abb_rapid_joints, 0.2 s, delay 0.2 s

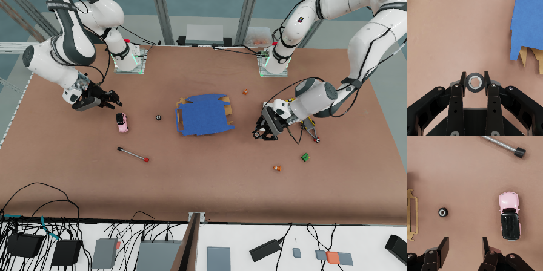R joints 4 -11 0 -146 26 133 -24, 435 -431 195, 1 33 -94, 16 -93 -33, 50. L joints 59 43 -72 -129 32 156 37, 573 299 165, 18 -49 -85, -94 -35 1, 32. Camera 839 28 932, -32 0 -95, -2 100 1
T_ROB_R: MoveAbsJ [4.1,-11.0,-0.2,-145.7,26.4,132.8,-24.1], vmax, fine, tool0;
T_ROB_R: g_MoveTo 50.3;
T_ROB_L: MoveAbsJ [58.9,42.9,-72.3,-128.7,32.1,156.0,37.1], vmax, fine, tool0;
T_ROB_L: g_MoveTo 32.2;

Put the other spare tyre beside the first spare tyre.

T_ROB_L: MoveAbsJ [51.1,39.4,-70.8,-127.8,31.4,160.3,28.8], vmax, fine, tool0;
T_ROB_L: g_MoveTo 0.0;
